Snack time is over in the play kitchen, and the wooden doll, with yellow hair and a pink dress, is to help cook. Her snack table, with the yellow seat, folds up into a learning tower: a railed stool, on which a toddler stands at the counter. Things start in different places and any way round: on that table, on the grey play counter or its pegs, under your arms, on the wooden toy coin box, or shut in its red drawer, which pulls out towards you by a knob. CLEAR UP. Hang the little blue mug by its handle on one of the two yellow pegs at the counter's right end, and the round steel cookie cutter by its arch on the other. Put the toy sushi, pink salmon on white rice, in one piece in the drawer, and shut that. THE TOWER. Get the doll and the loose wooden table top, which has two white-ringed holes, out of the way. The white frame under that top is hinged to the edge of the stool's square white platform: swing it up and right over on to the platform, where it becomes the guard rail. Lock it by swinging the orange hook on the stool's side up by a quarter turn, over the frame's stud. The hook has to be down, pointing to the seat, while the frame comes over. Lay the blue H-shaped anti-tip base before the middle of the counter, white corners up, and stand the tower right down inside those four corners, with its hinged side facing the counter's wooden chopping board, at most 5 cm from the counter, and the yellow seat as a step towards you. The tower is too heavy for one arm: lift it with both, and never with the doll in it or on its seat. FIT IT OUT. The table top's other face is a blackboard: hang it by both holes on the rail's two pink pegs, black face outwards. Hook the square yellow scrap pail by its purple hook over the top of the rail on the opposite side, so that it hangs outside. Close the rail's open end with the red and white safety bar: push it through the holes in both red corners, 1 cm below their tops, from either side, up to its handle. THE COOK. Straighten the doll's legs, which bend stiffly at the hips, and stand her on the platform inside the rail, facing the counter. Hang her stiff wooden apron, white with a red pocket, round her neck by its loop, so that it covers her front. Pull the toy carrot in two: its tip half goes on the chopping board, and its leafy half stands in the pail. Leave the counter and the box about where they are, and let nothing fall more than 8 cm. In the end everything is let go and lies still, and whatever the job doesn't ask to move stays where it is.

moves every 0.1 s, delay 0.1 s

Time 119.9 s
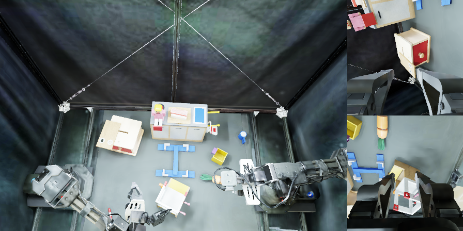C564 R557740296472596499504500400031 L461756299493546588521414547034

R470508504497481504500 L506492496491489480500
R470508503497480504500 L507492496490488480500
R469505502496480505500 L507492496490488481500
R469504502496480506500 L509492496490488482500
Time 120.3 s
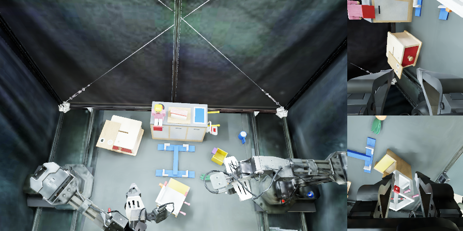C564 R547744297470595487534497406031 L463753297494558582492418557034

R469503502496480506500 L510494495490488482500
R469502502496480506500 L512495495490488481500
R469502501496480506500 L513495495490488481500
R469501502496480506500 L514497495490489481500
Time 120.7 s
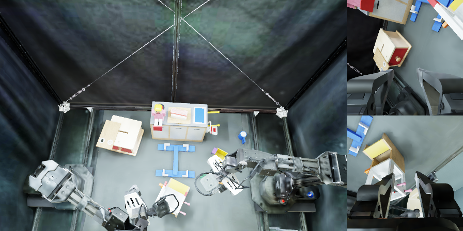C564 R538746298471593476555496417031 L466752295496566575470427562034

R469501502495480506500 L514498495490489481500
R470501502495480506500 L516499495490489481500
R470501502496480506500 L517500496489488481500
R470504500496480506500 L518501495489488481500
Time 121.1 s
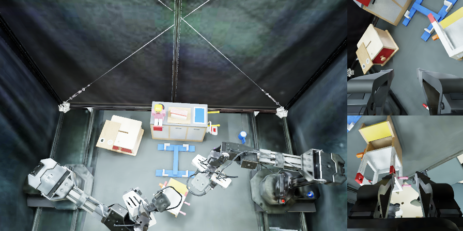C564 R526749299474589463578497438031 L471752292502574567444445562034

R469507499495480506500 L519501495489489481500
R475515492496487504500 L520500495490489482500
R482522487498494503500 L521499494490489483500
R489515487499497503500 L515498497492492488500
